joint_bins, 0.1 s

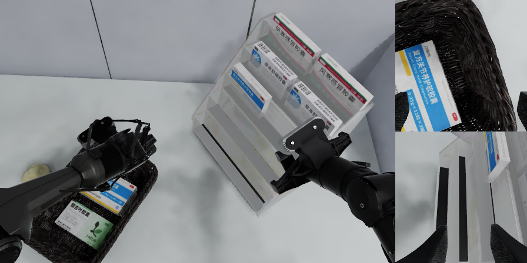R joints 14 61 -50 9 36 -30, 302 -210 278, 66 28 -70, 55 -81 19, 40. L joints -41 103 -69 27 55 -94, 333 140 137, 33 20 -92, 65 -75 7, 99. Camera -20 -7 897, 50 -3 -86, 1 -100 4

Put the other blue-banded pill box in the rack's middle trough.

128 128 128 128 128 128 104 128 128 129 127 130 124 253
